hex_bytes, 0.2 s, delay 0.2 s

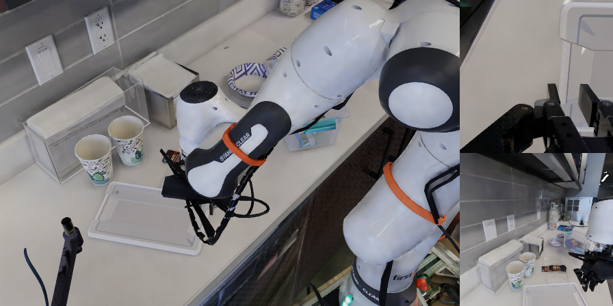R -61 931 688, 0 100 -1, -98 0 20, 25. Camera 1011, -1 74 68, 100 1 0

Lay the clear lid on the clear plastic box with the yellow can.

80D80A835800800800B3C
